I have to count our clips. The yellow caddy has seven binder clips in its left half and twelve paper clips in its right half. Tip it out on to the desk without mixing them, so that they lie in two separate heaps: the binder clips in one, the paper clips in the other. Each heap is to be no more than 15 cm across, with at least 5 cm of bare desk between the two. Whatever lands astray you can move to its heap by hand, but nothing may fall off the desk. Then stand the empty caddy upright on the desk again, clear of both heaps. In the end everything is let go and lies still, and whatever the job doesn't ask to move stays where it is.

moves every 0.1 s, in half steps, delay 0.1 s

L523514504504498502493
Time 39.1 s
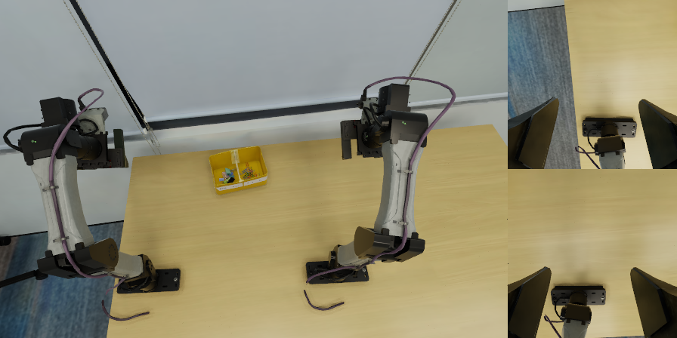C560 R571674358497586550600499507087 L394670353497587549600501504087

L545528507510496501493
L586548513520492502489
L609548522537486504493
L620548533547480505489
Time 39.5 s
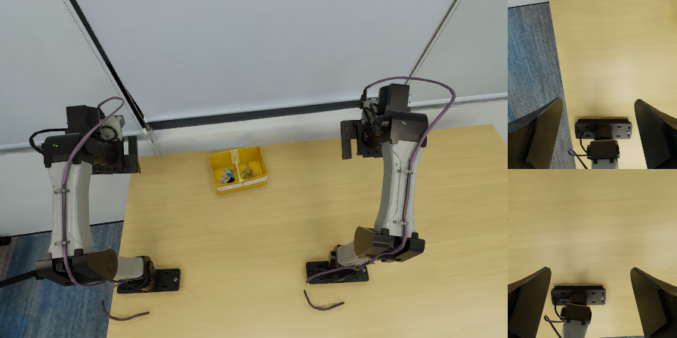C560 R571674358497586550600499507087 L407681352498588548600502500074

L618546546553472504493
L613544558555466502489
L613546560556462500492
L613542560558462496488
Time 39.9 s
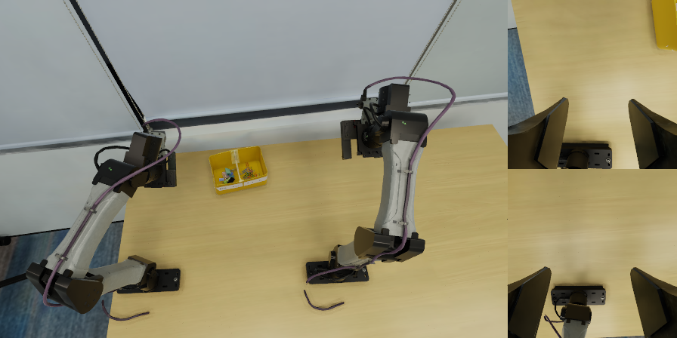C560 R571674358497586550600499507087 L430695354493579561600507502061

L615544560558462496493
L619548562556462494489
L621552559556464494493
L592532550548468493489
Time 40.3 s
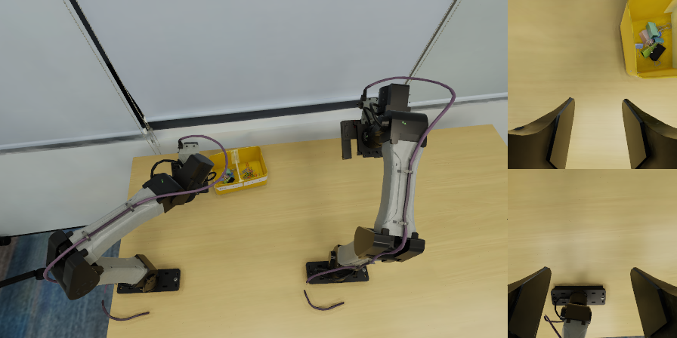C560 R571674358497586550600499507087 L451707358486565574599509511047

L563514542541472492493
L526488531533476490495
L507478523525482491500
L500478516517488494500
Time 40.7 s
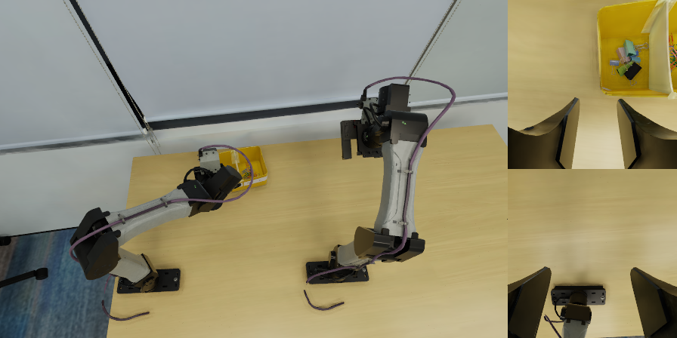C560 R571674358497586550600499507087 L459711362481556581598504520040

L497484510512492497500
L497488506508494499500
L496490504508494499500
L496490504506494501500
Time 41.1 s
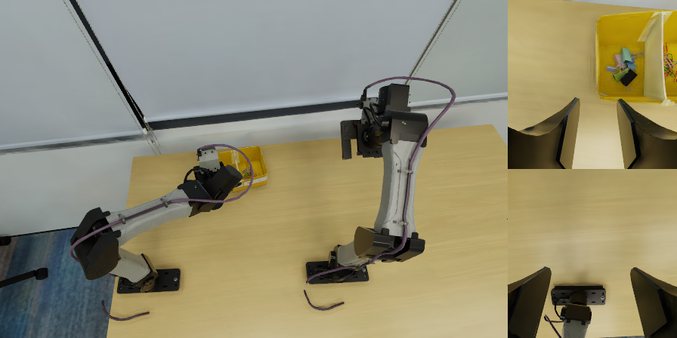C560 R571674358497586550600499507087 L459710363480554582598503522040

L496490504506494501500
L496490504506496501500
L496490504506496501500
L496490504506496501500
L496490504506496501500
L496490504506496501500
L496490504506496501500
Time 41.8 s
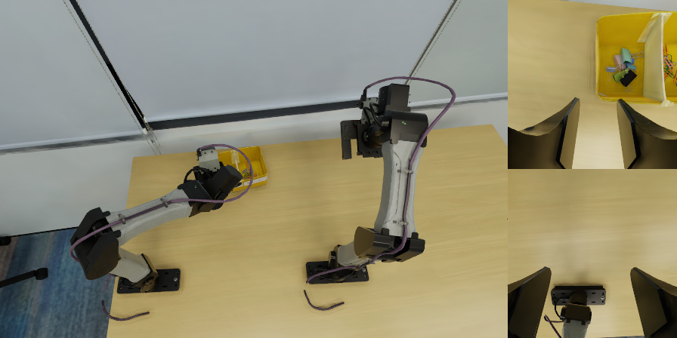C560 R571674358497586550600499507087 L459710363480554582597502522040

L496492504506496501500
L498494502
L500496502
hold
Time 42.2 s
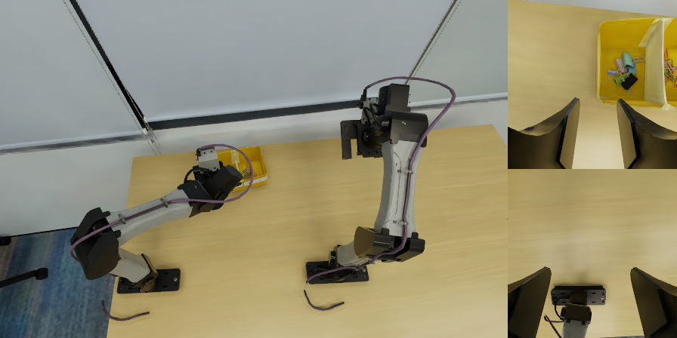C560 R571674358497586550600499507087 L459709364478552583597502524040

hold
hold
L497514510
L494528523
L490554539
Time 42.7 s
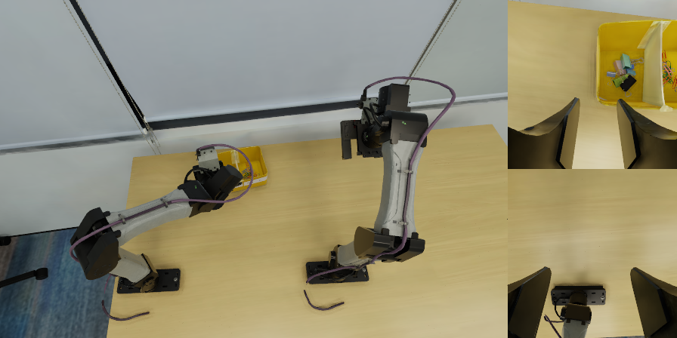C560 R571674358497586550600499507087 L459709364479551584597500524040

L483572550
L488558539
L497554543
L501554548498506498500
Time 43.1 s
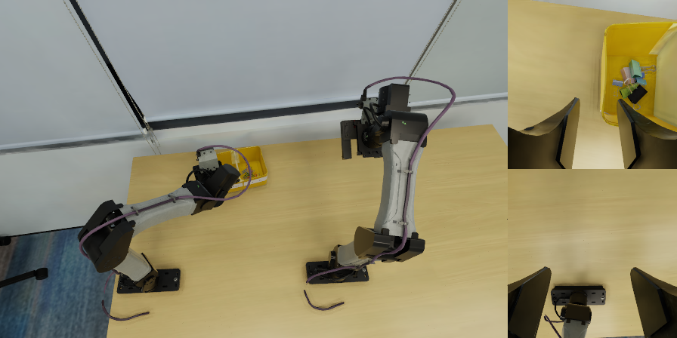C560 R571674358497586550600499507087 L456719370476550583596502527040

L498548540498506498500
L494554537496506500500
L498550536498506498500
L500544536498506498490
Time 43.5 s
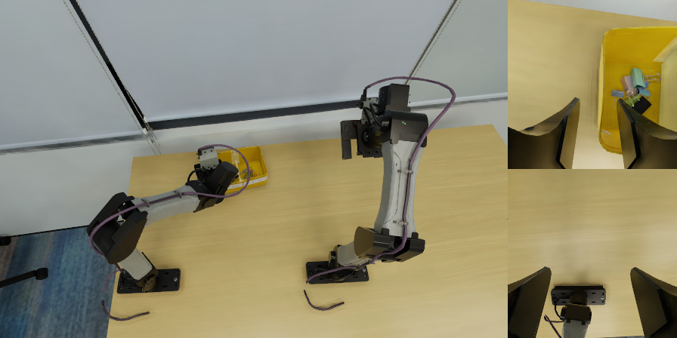C560 R571674358497586550600499507087 L455726376476550583596502527040

L497540528496506498490
L500524516496508498464
L501514510496508498469
L500512504496506500485
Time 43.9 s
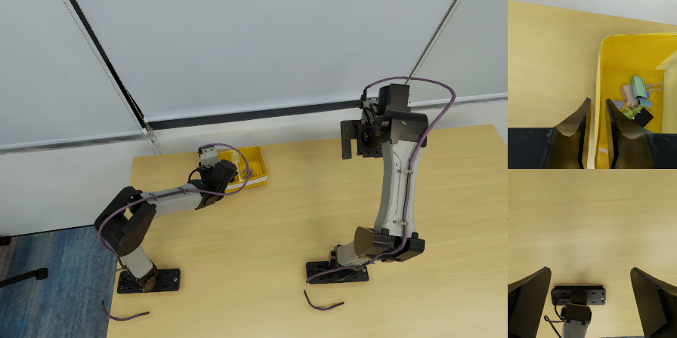C560 R571674358497586550600499507087 L455729380476550583596501527004

L498512502496506500500
L498512502496504500500
L498512502496504500500
L498496502496504500497
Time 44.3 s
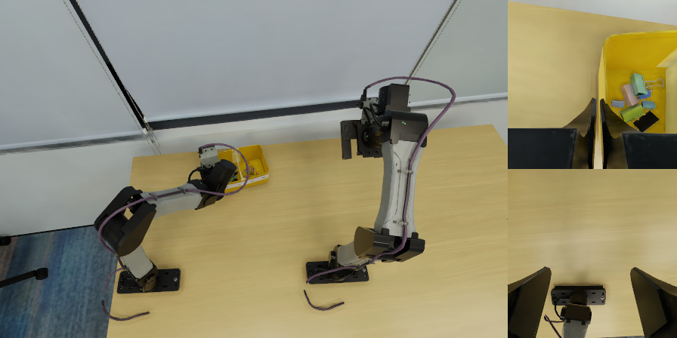C560 R571674358497586550600499507087 L455729380476550583596501527004

L498480502496504500497
L498456502496504500497
L498434500496504500497
L498436500496504500497
L500444502
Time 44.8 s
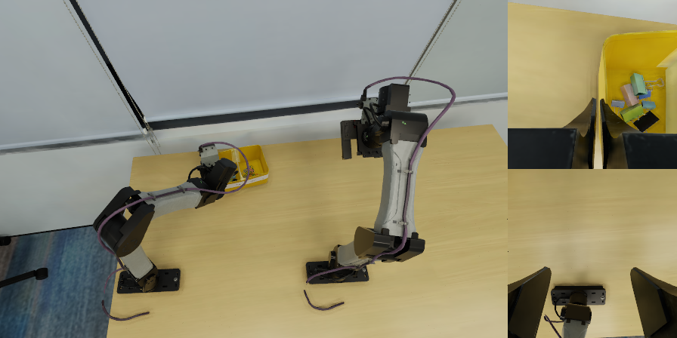C560 R571674358497586550600499507087 L454727379475552582596505526004

L505454508501504494497
L507458511503504494497
L507458511505504491497
L507460511505504491497
